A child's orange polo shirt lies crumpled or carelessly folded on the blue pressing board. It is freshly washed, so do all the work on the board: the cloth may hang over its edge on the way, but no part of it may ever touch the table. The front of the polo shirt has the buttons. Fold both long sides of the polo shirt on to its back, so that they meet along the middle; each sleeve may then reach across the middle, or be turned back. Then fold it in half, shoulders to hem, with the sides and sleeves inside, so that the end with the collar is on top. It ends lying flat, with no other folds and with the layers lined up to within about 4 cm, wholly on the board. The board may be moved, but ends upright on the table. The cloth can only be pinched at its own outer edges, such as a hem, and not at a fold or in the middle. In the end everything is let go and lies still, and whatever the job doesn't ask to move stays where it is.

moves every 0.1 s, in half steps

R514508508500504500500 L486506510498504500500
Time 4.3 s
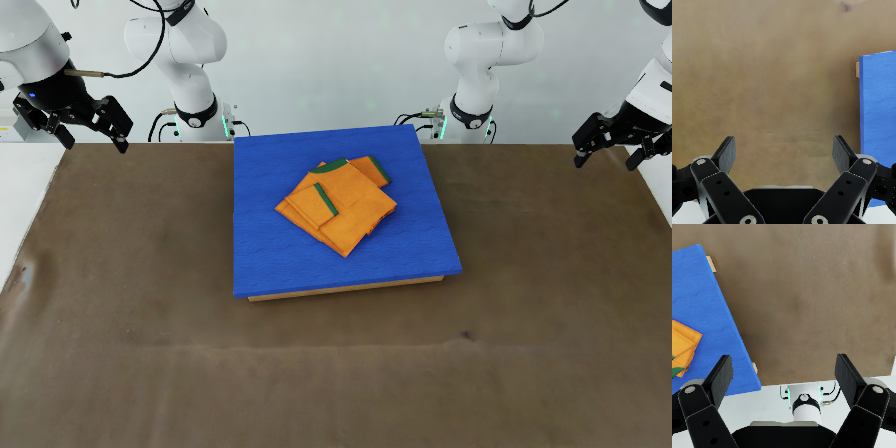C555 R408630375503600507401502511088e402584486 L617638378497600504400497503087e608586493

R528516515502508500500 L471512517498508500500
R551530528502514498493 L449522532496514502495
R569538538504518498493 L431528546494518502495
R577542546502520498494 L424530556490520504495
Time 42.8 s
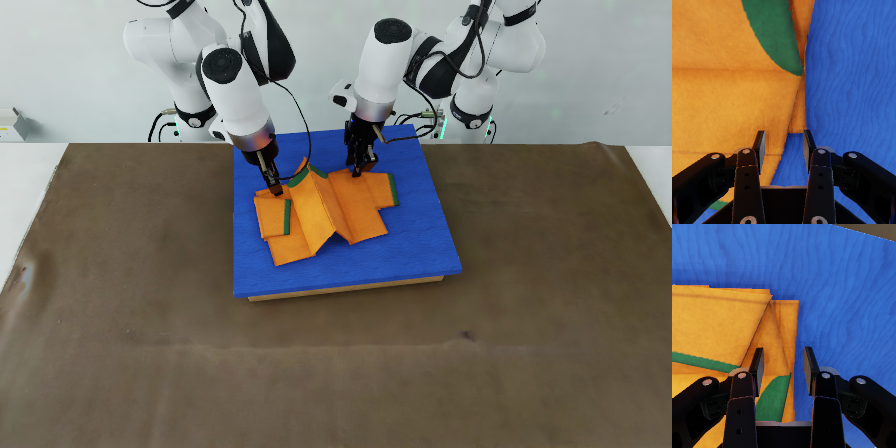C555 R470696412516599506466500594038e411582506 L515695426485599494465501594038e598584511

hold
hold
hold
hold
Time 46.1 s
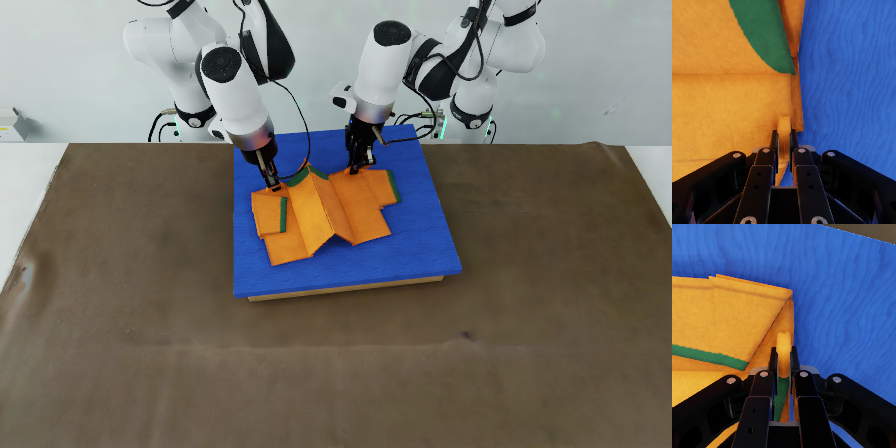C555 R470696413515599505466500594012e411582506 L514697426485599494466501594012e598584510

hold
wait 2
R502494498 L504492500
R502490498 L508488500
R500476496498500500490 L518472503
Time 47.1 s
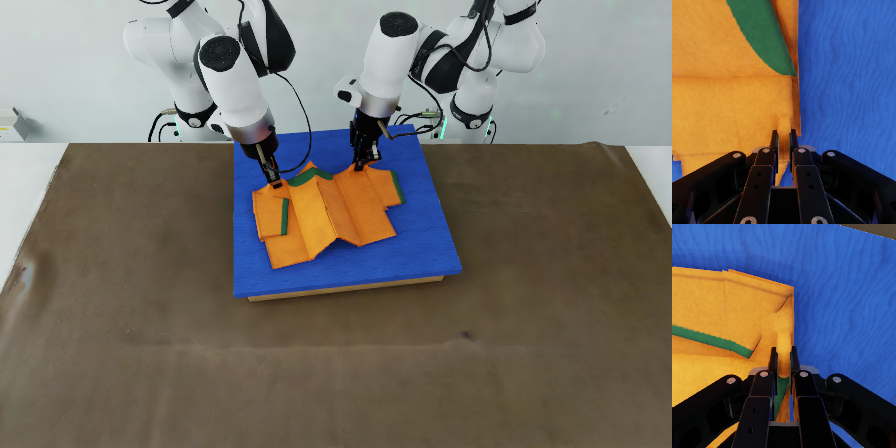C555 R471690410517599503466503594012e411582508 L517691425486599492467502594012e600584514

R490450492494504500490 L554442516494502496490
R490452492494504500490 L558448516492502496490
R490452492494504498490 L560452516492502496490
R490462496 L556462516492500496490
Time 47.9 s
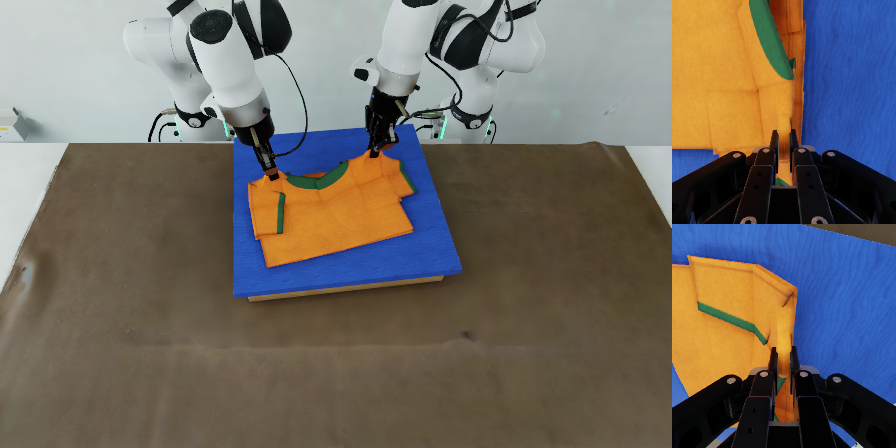C555 R470681408518598497467509594012e410582513 L525681426486598488468507595012e605584524

R494496504 L524496511
R494496504 L522496511
R496496502 L522496511
R496498502 L520494509
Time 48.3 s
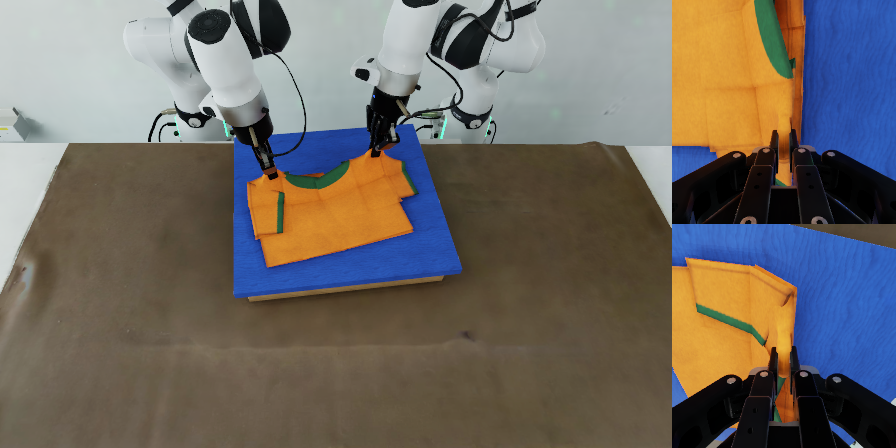C555 R470680408518598498468508594012e410582514 L526681426487598489468507595012e605584525

R498498500 L516494506
L512496504
L506498502
hold
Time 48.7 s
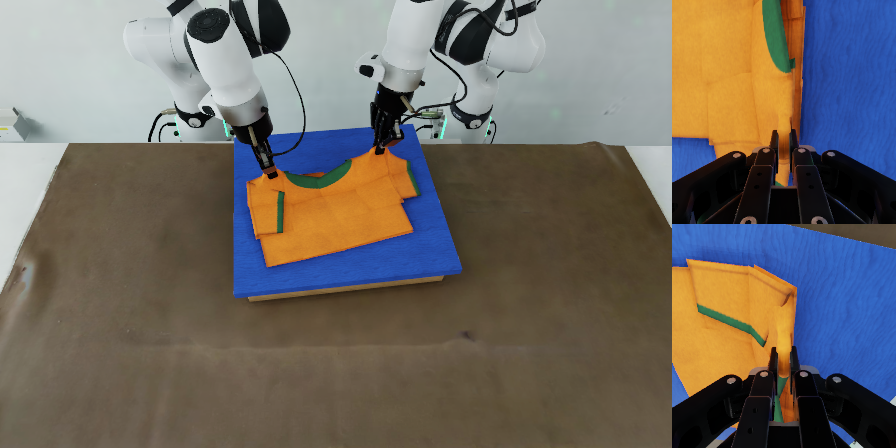C555 R470680408518598498468508594012e410582514 L528680427487598488468508594012e607585528

L498502498
L496502496
L496502496
L496502496
L496502496
L496502498
L496502498
L496502498
R502484494494502500490 L498486488496500498490
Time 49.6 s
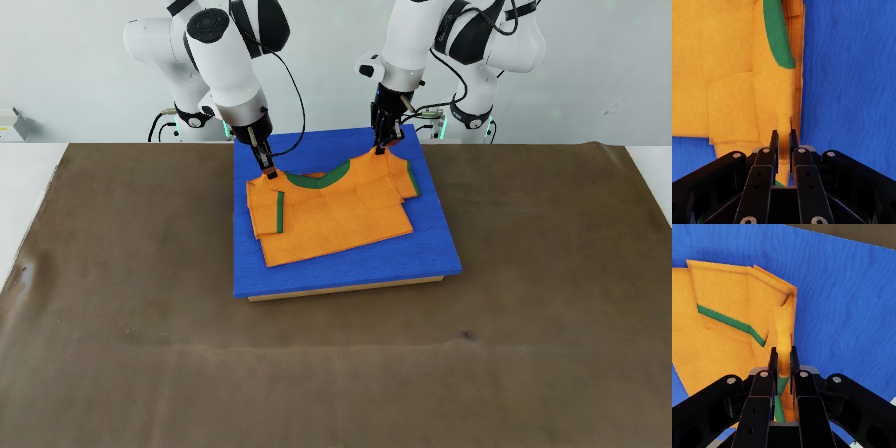C555 R469680408518598498468508594012e410582514 L529680427488598487468508594012e607585528

R502466488490502498490 L503470480490502498490
R505424474480506495490 L507430460482504495490
R507390462472510491490 L512394446474506493490
R509364454464512491490 L518368439468508493490
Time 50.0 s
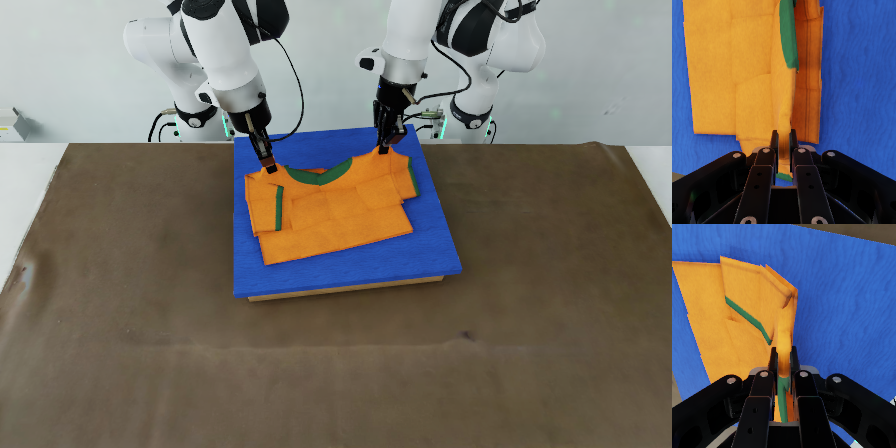C555 R471670405520597489471516594012e410583519 L530672421491597478472518594012e606585529

R509354450462512489490 L524354439466510491490
R512354448462512489490 L528352443466510493490
R512360446464512491490 L530354443468510493490
R514364442466512491490 L532358443470510493490
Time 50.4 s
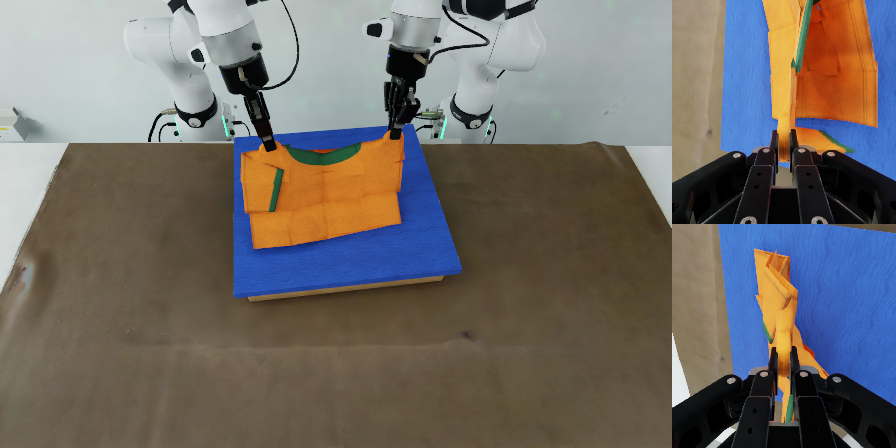C555 R473648399524593471477534591012e410585527 L533651410493592462478536591012e607586533

R514364438468512493490 L532358441470510493490
R514366432470510495490 L532360439474508495490
R514366428472510497490 L532360437476506495490
R512366422474510499490 L532362433480506495490
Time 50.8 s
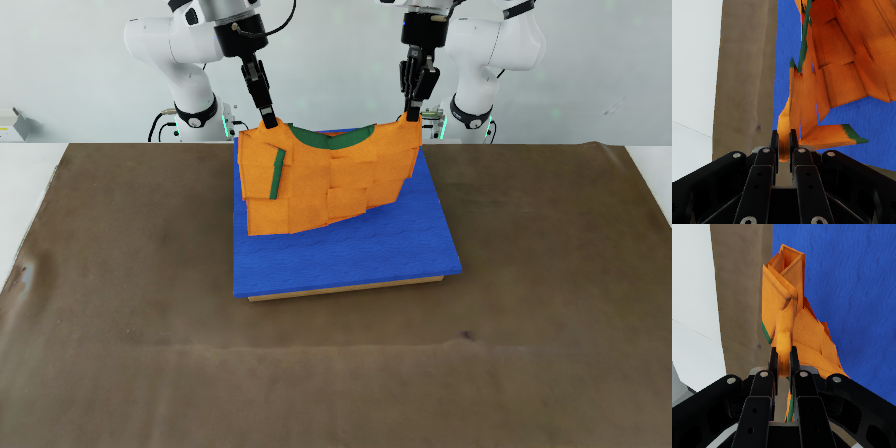C555 R476628392526587457482548586012e411585528 L538631401495586449483550585012e607586534

R513368416476508499490 L528362431482506497490
R515370410478508499490 L524364427482506497490
R517372406480506497490 L520366421484506498490
R517374402482506497490 L519370417484506498490
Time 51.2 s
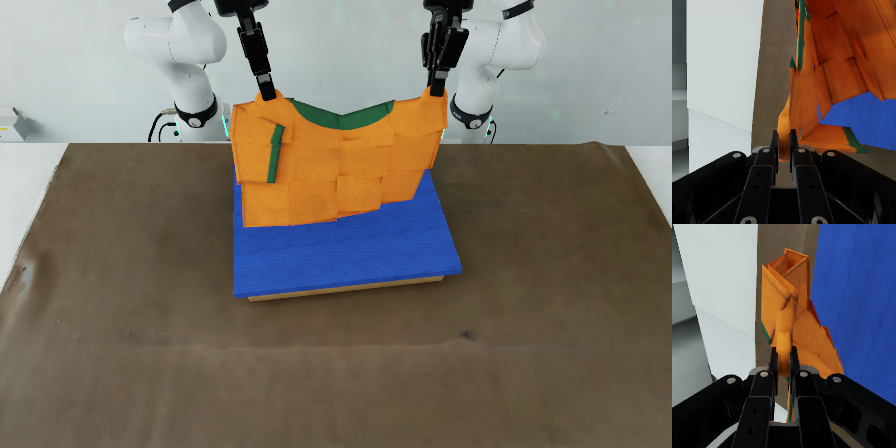C555 R478607384526580446486559580012e413585525 L543610391495579439486560579012e606585532

R517374400482506497490 L517370414484506498490
R517388394484506498490 L517384408486506498490
R517400388484506498490 L515398404486506498490
R514434378488504498490 L513432396488504500490
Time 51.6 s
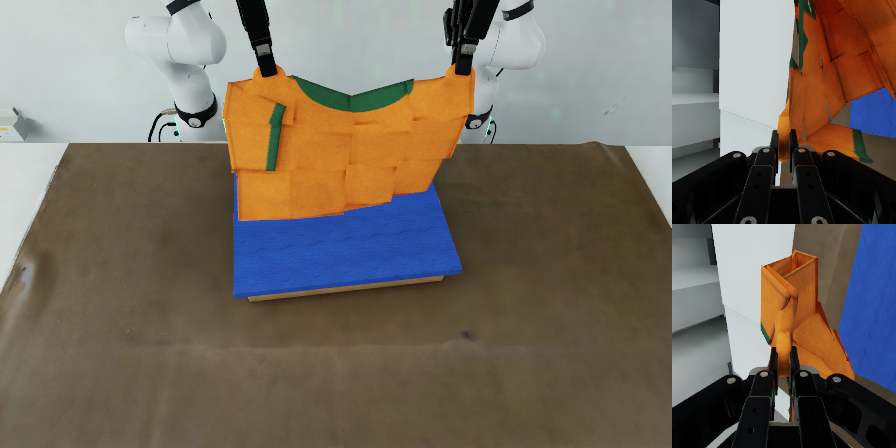C555 R481590374525574437488566574012e414583515 L547593380495574432489567574012e604584524

R512460370490502496490 L509458392490502500490
R507480388492502496490 L503478410492502500490
R509488386492502496490 L499486410494502502490
R511490390490502496490 L499486414494502502490
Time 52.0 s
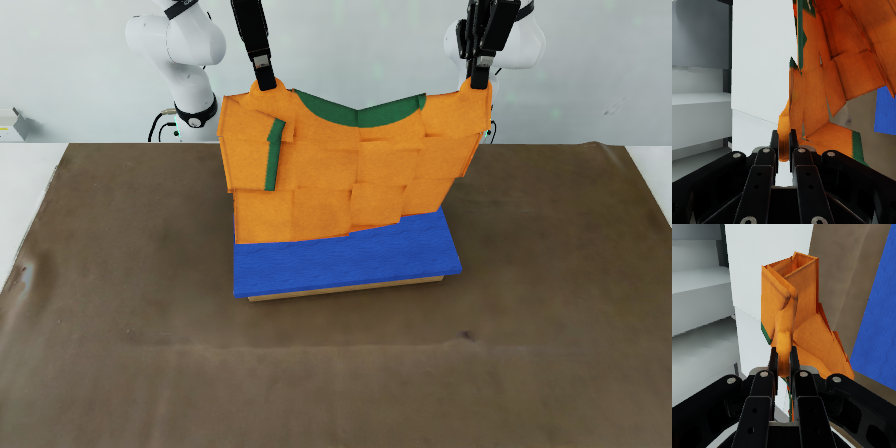C555 R482588362525572435489568572012e413583503 L549590368496571430490569571012e603583515

R511490408492502496490 L500486430494502502490
R511490412494500496490 L500486434
R507490416 L500486440
R506492422 L500484446
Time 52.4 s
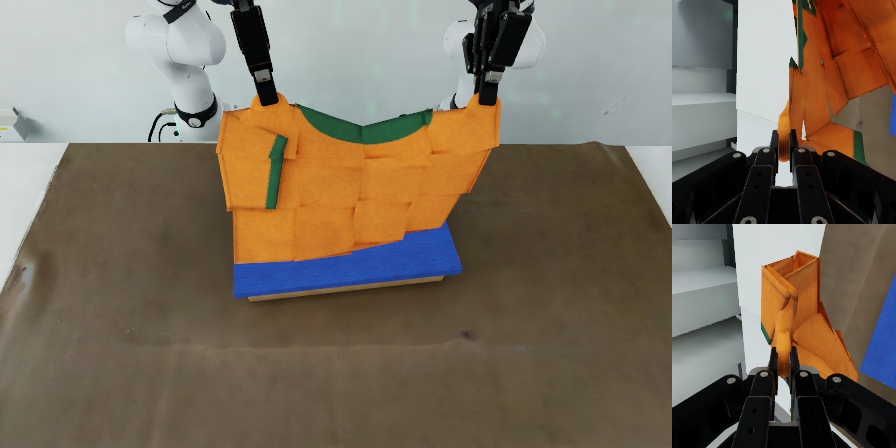C555 R483586354525571434489570571012e412583494 L550590360496571429490570571012e602583509

R506496426 L498486448
R506500434 L497488454
R506502440 L497488458
R506504448 L497490464
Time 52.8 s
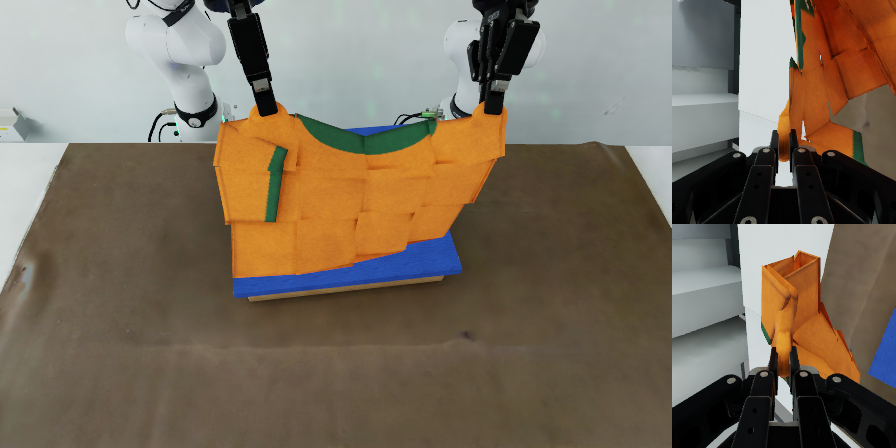C555 R484585348526570433489571570012e411584488 L551589355495570429490570570012e601584504

R505504452 L497490468
R505504452 L497490468
R507506456 L497490472
R507508458 L497492474
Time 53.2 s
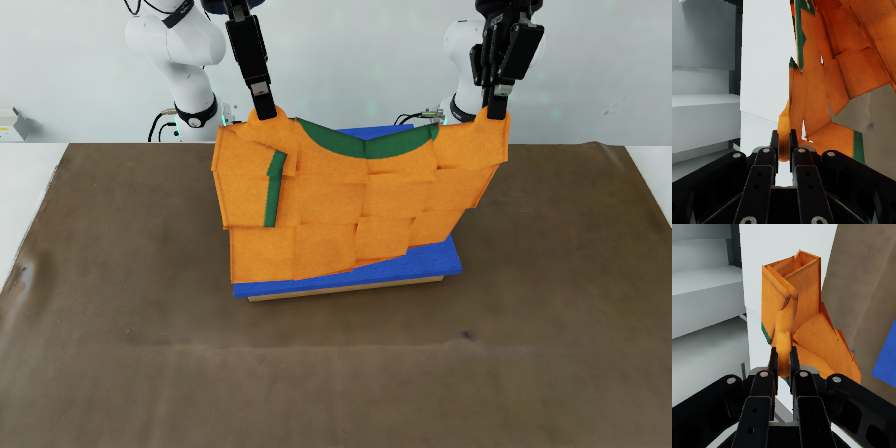C555 R484584346526570433489571570012e411585485 L551589353495570429490571570012e601584502

R507510460 L497492476
R505510462 L497494480
R505512466 L496494484
R505512468 L496494486
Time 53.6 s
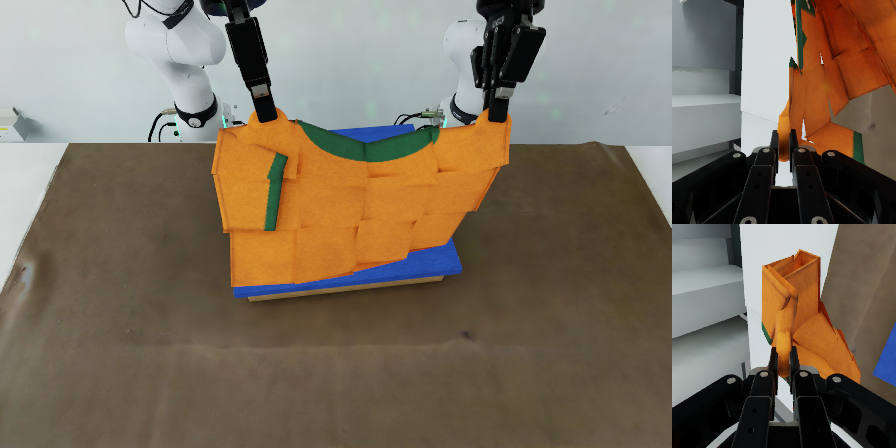C555 R484584345527570434490571570012e411586483 L551589351495570429490571570012e600584501

R505512470 L496494488
R505512470 L496494488
R505512472 L496496488
R503510478 L496498492
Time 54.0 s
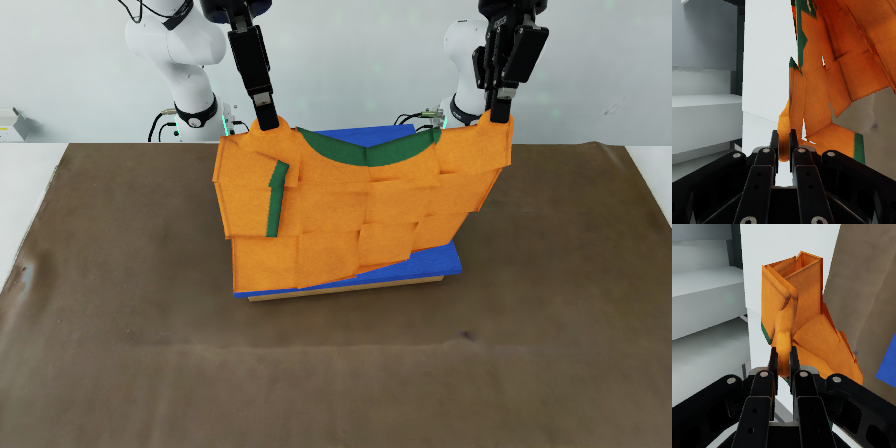C555 R485586342526570433490571570012e411586481 L551588350495570428490571570012e600584500

R500504486 L494498496
R498498496 L494500500
R498496502 L496500504
R496496506 L498500504
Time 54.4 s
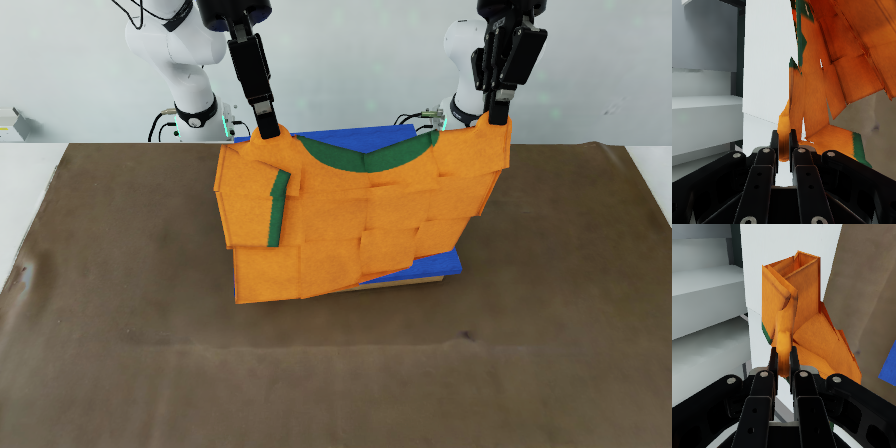C555 R485586340527570433490571570012e411587478 L550588349494570428490571570012e600585499

R496498506
R494500506
R494500506
R494500506
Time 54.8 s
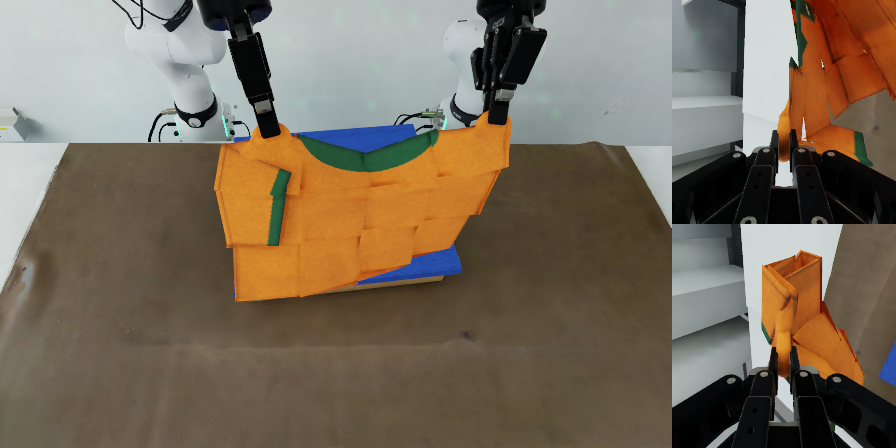C555 R485586340527570433490571570012e411587478 L550588349494570428490571570012e600585499

R496500506
R496500506
R496502506
R496502506
R498504504
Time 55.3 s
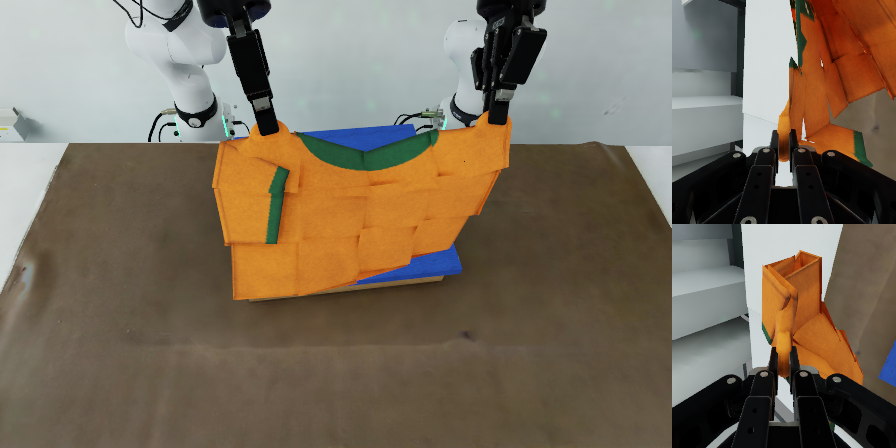C555 R485585341526570433490571570012e411587479 L550588349494570428490571570012e600585499

R498506504
R500504502
hold
hold
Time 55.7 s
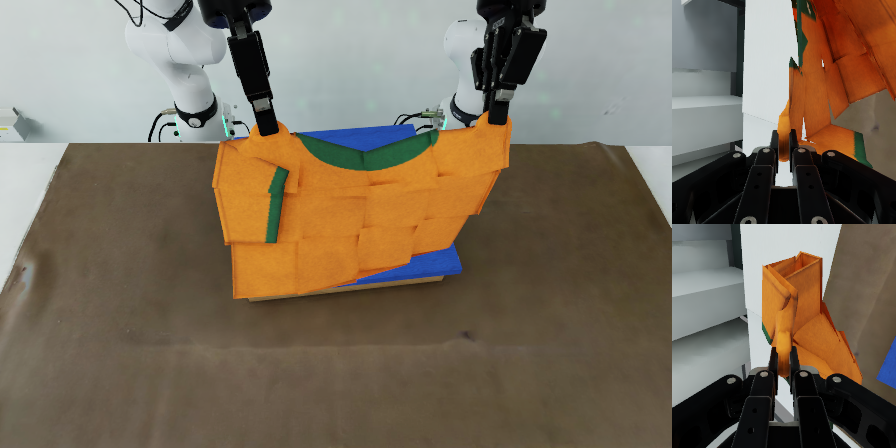C555 R485586341526570433490571570012e411587480 L550588350494570428490571570012e600585499

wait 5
R500514510 L500514512
R497526520502500500490 L497528522504500500490
R495548538506500500490 L495552540506500500490
R492564552508500500490 L490572556508500502490
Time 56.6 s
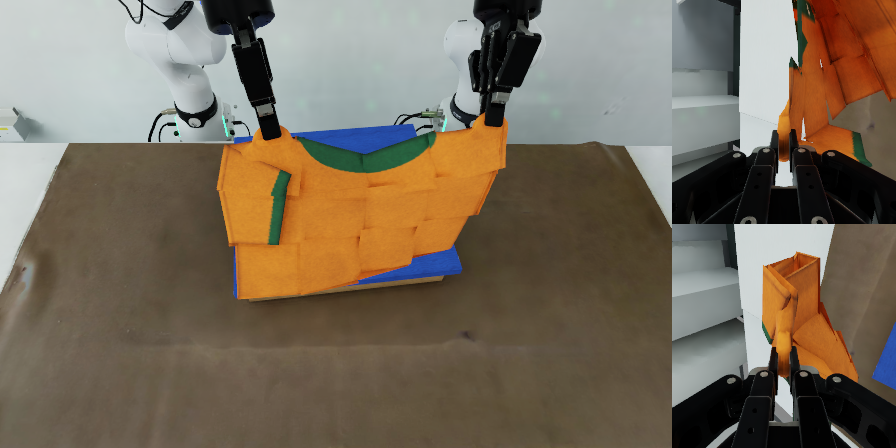C555 R485590344525572435490569572012e411586483 L550591352495571430491570571012e600584501

R488568558508500500490 L490578564510500504490
R486572562506498502490 L490582568510500504490
R484574566506498504490 L488582570508500506490
R484574564506496504490 L486582568508500508490
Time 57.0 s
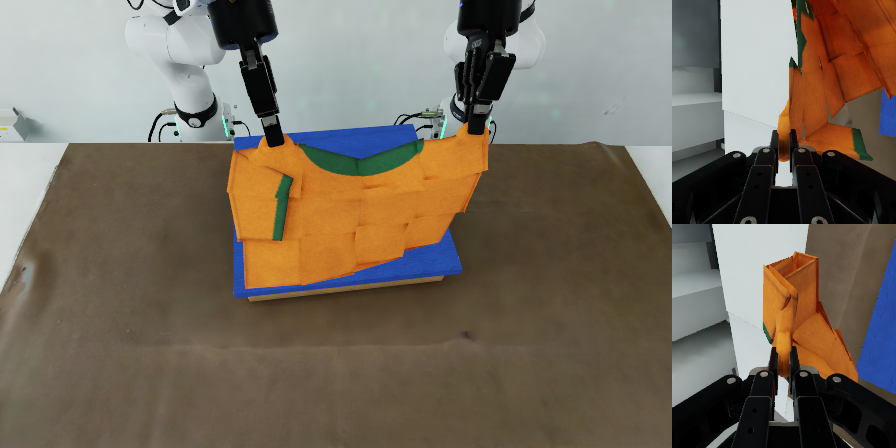C555 R484601352525575439491564576012e412583493 L549602360497575434491566575012e602583508

R486574564506496504490 L484586570510500508490
R488574564508496504490 L484586570512500510490
R490572562508494502490 L484584568512500510490
R494570562508494502490 L484584568512502510490
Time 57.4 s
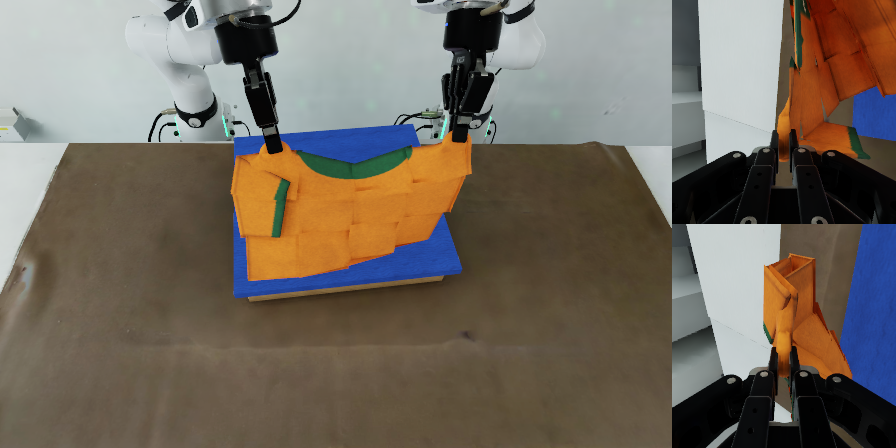C555 R482614361523579444491559580012e413583502 L548614369497579438491561579012e603583515

R496570560508494502490 L482584567512502510490
R498568560508494502490 L482582567512500510490
R502568562508492500490 L482582567512500512490
R502568564508492500490 L482582567512500512490
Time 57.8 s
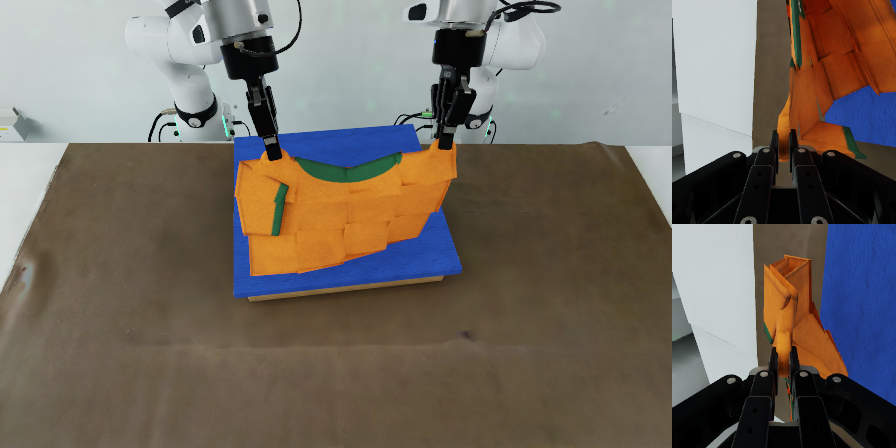C555 R480626369521583449491554584012e413583509 L547627377496583444490556583012e605584520

R502566562508492500490 L482580565512500510490
R502566564508492500490 L484578568514500510490
R504564566510490500490 L482576571514500510490
R504556564510490500490 L482568567514498512490
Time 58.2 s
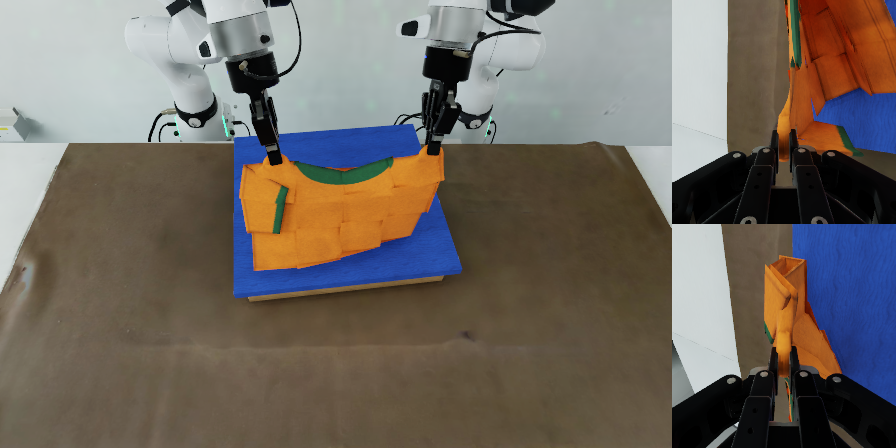C555 R478638378520587455491547588012e413583514 L545638386495587450490549587012e606584524

R506556566512490500490 L482568569516498512490
R506556570514490500490 L482568573518498513490
R506550568516490502490 L484562568516498510490
R506550574518490503490 L484560574518498511490
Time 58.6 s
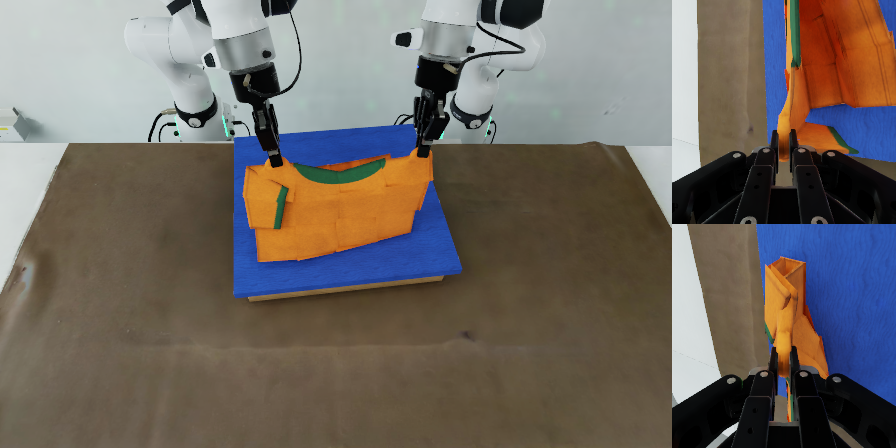C555 R477647386520590461491541591012e413583518 L544647394493590457489542590012e607584526

R506548578518490501490 L484560578520498511490
R508544574516490500490 L484554576520498511490
R506544578518490501490 L484552578520498511490
R506546582518490501490 L484552580520498511490
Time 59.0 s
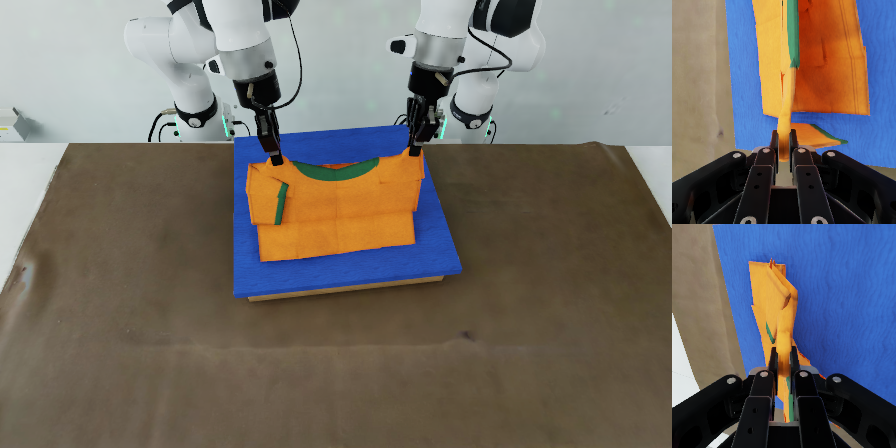C555 R476657396518594471491531595012e412584522 L542657404492594467489532594012e609585529

R506540578518490501490 L486548576520498511490
R506544578518490501490 L486550576520496511490
R508548580518490501490 L486554576520496511490
R510544574516490498490 L486550570518496511490
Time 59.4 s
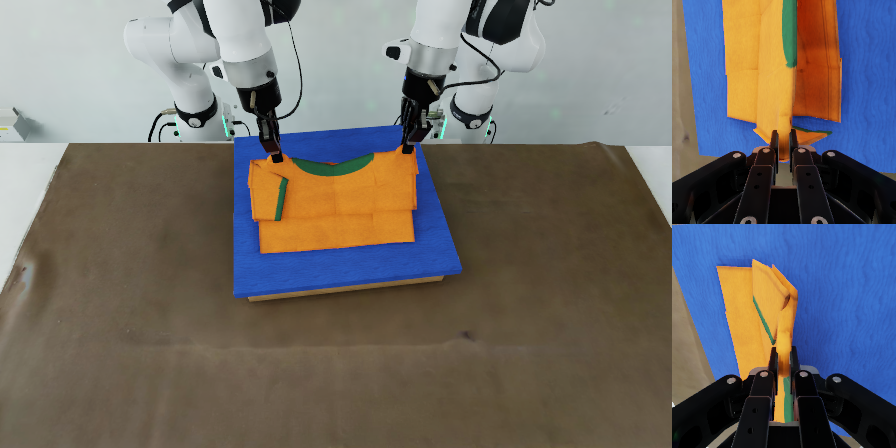C555 R474666406516597481490521597012e411584525 L541666414491597476488523597012e610585530

R510550572516490498490 L486556568518496511490
R510554572516490498490 L486558568518496511490
R510550566514490498490 L486554562518496511490
R510554566514490498490 L486556562518496511490
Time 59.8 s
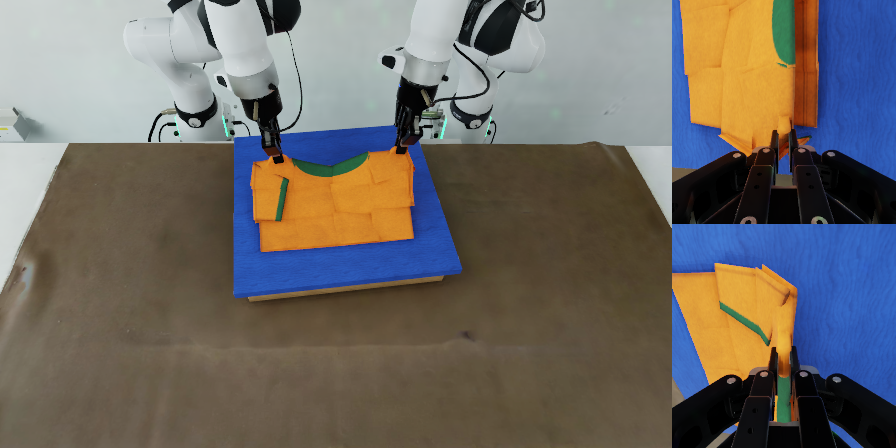C555 R473675415515598489491513599012e411585526 L539675422490598484488514598012e611585531

R512558566516490498490 L486560560518496511490
R514548558512488498490 L486552552514496510490
R516548551512488496490 L487548544514498510490
R521544543510488496490 L491548538512496508490
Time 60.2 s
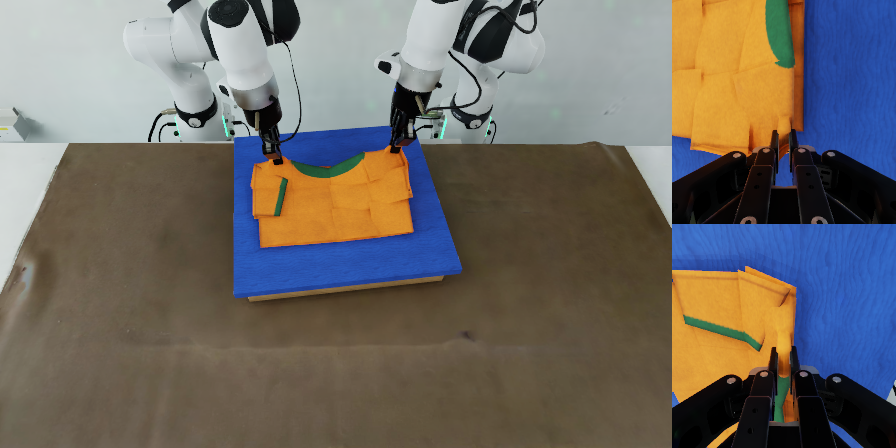C555 R471685422514599496491505599012e410585527 L537680429488599491487508599012e611585531

R523540537508490496490 L497554534514496506490
R525530527506490496490 L499550530512496506490
R529528519504488496490 L501552526512496504490
R532524515504488494490 L505554524512498504490
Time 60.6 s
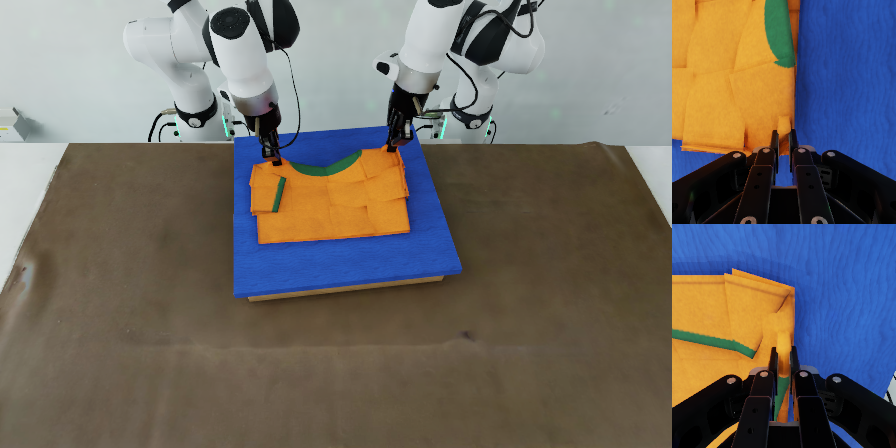C555 R470690426513599500491502600012e410585527 L536682431486599493487506599012e612585530

R534524511502488494490 L507556522510498502490
R536522509502488494490 L507558522510498502490
R538522509502488494490 L509560522510498502490
R538518507504488492490 L511560520512496502490
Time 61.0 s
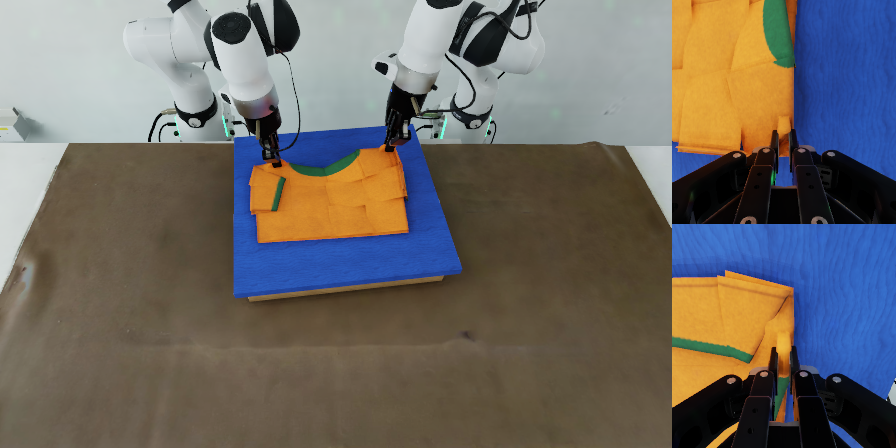C555 R470692428513599500491501600012e410585527 L535682432485599493487505599012e612585530

R538520507502488492490 L513560520512496500490
R538520505502488492490 L515562520512496500490
R538518505502488494490 L515562520510496500490
R538512505502488494490 L515560520510498500490
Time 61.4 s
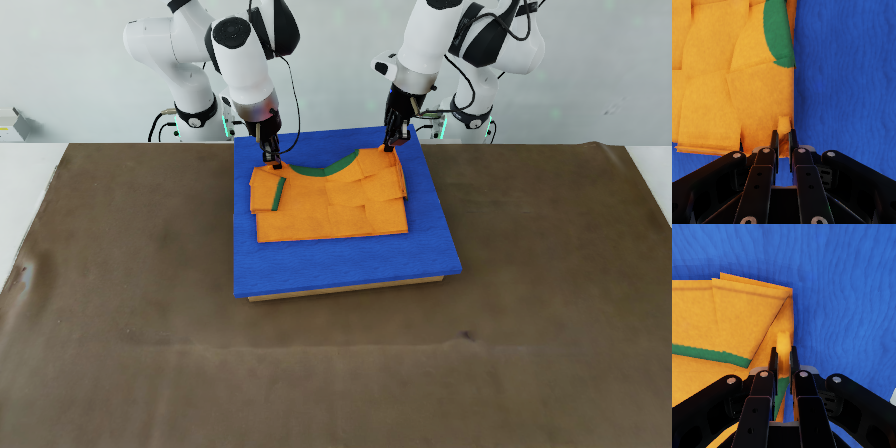C555 R470695428513599500491501600012e410585526 L534683432484598493487505599012e612585530

R538508503502490494490 L517560521512498498490
R538504503502490494490 L519560519512496498490
R538504503502490494490 L519558519512496498490
R538504503502490494490 L519558519512496498490
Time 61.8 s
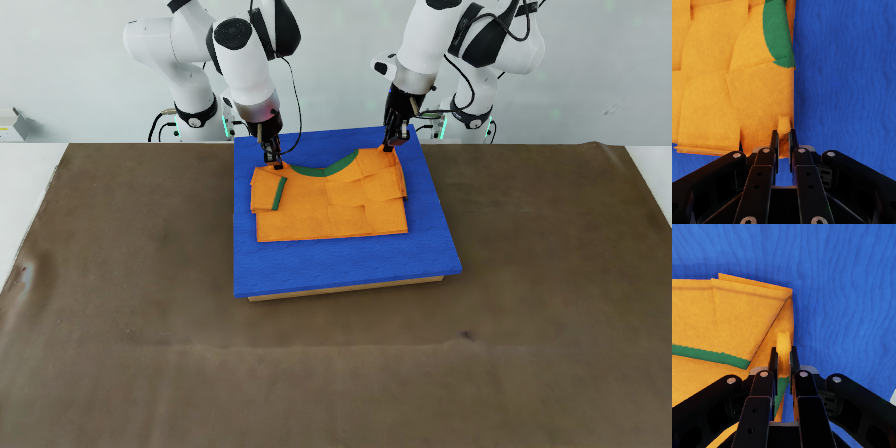C555 R471695429513599501490501599012e411584525 L534683432484598493487505599012e612585530

R534502501502490494490 L519558519512496498490
R526500499502492494490 L519558519512496498490
R516498496502496496490 L519558519512496498490
R508498496 L519558519512496498490
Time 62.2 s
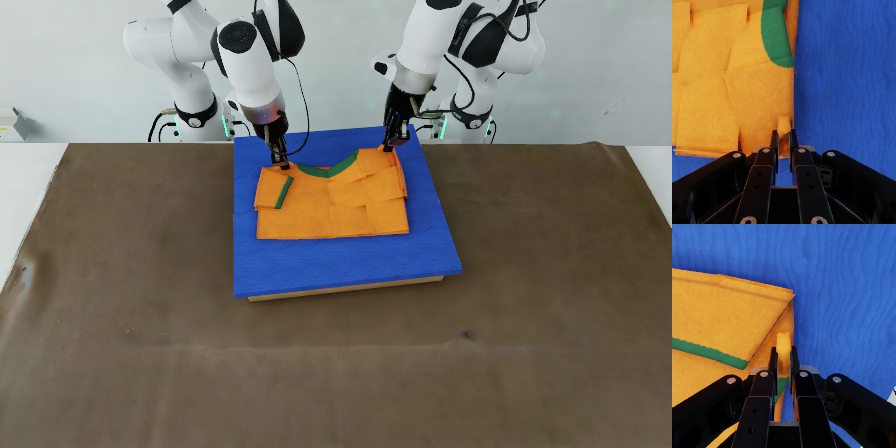C555 R474696429516599502486500599012e411584523 L534683432484598493487505599012e612585530

R502498496 L519558519512496498490
L519558519512496498490
R496496498 L519558519512496498490
R496496500 L519558519512496498490
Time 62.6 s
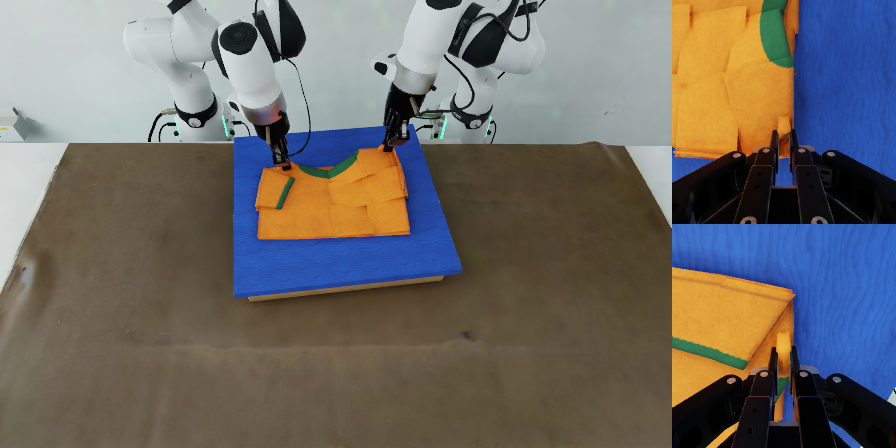C555 R475696428516599503486500599012e411584522 L534683432484598493487505599012e612585530

R496498500 L519558519512496498490
R496498500 L519558519512496498490
R496498500 L519558519512496498490
R496498500 L519558519512496498490
R496498500 L519558519512496498490
R496498500 L519558519512496498490
R500500500 L500500500500500500490
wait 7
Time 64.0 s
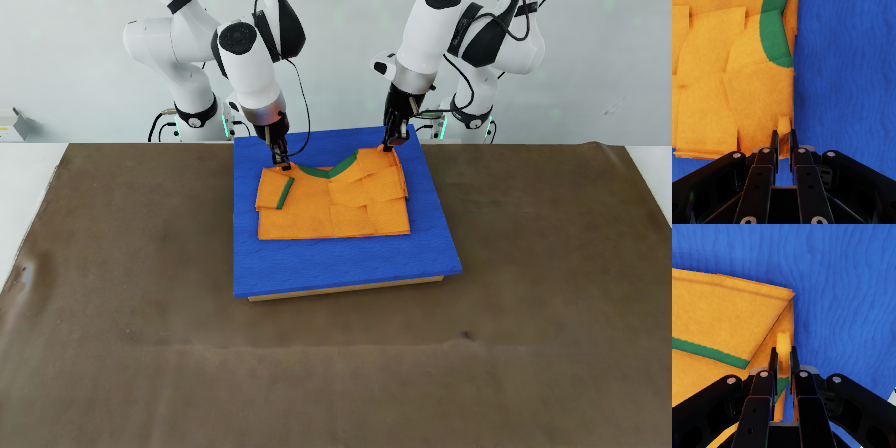C555 R475696428516599502486500599012e411584522 L534683432484598493487505599012e612585530

hold
hold
hold
hold
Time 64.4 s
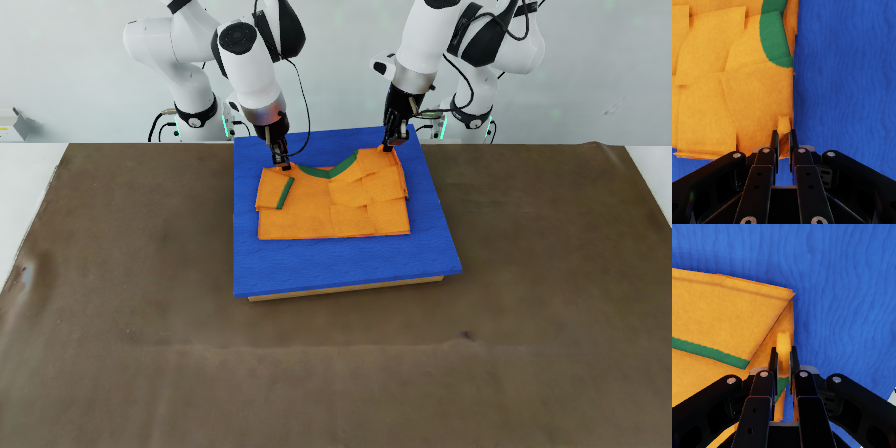C555 R475696428516599502486500599012e411584522 L534683432484598492487506599012e612585531

hold
hold
hold
hold
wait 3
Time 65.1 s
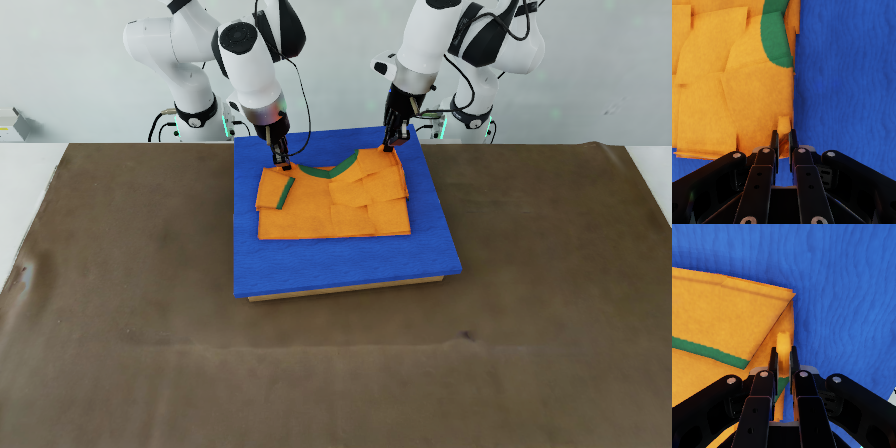C555 R475696428516599502486500599012e411584522 L534683432484598492487505599012e612585531

hold
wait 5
L502492502502500500490
L502484502506498500490
L502478504506498500490
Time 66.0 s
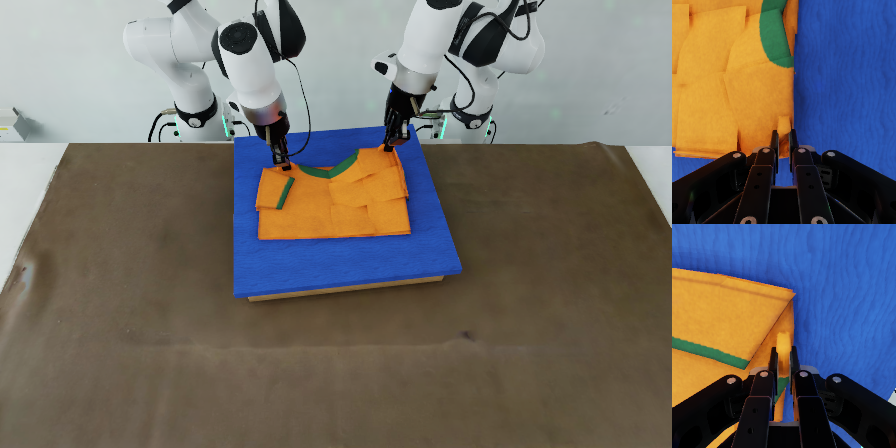C555 R475696428516599502486500599012e411584522 L535683433485599494487504599012e612585531

L500474504508498500490
L494466500506498502490
L490460496
L486456494502498504490
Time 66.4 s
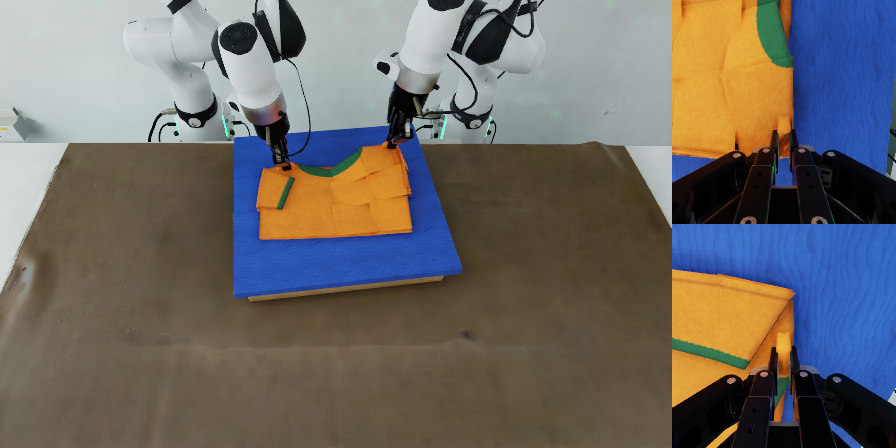C555 R475696428516599502486500599012e411584522 L536682434486599498486500599012e611585531

L486460492
R498500500500500500515 L486466492
R498500500500500500515 L486472492
R498500500500500500515 L486474492
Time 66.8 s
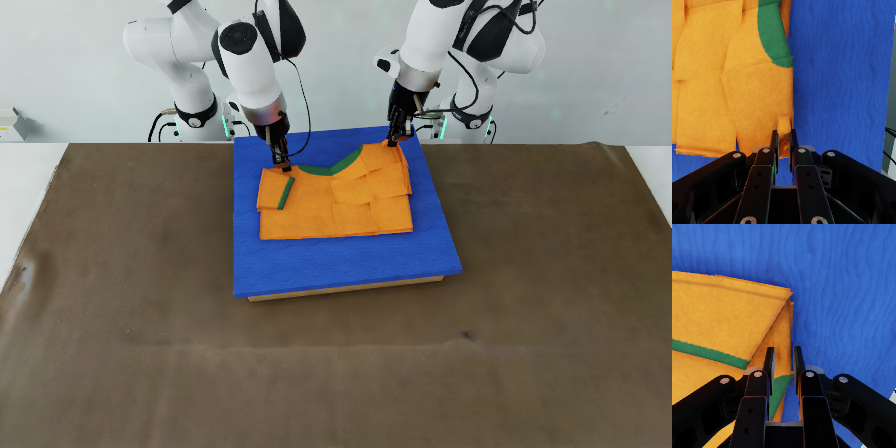C555 R475696428516599502486500599023e411584522 L536680434486599499486499599012e612585531

R498500500500500500508 L486476492
L488478494
L490486498
L492492502
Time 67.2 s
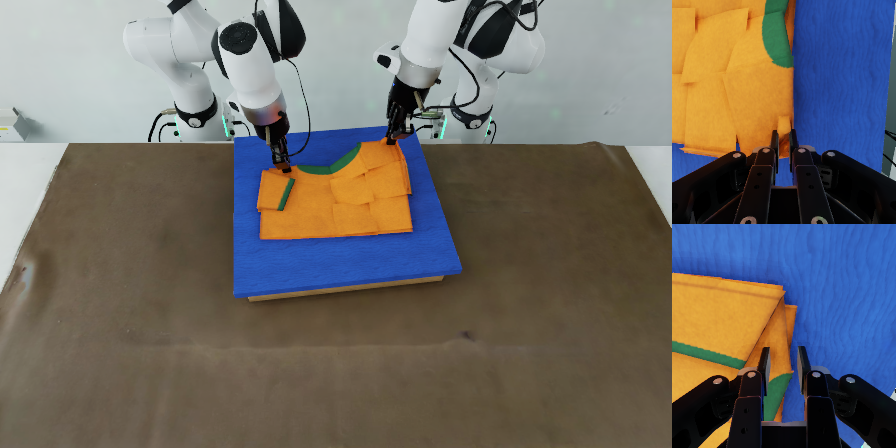C555 R475696428516599502486500599027e411584522 L535677433485599498486500599012e612585531

L494498504
L496500504
hold
hold
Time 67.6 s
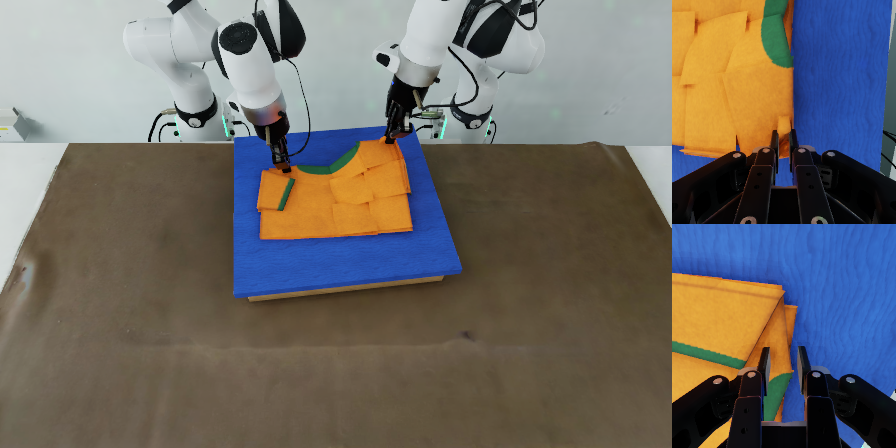C555 R475696428516599502486500599027e411584522 L534677433484599498486500599012e612585530

hold
hold
hold
hold
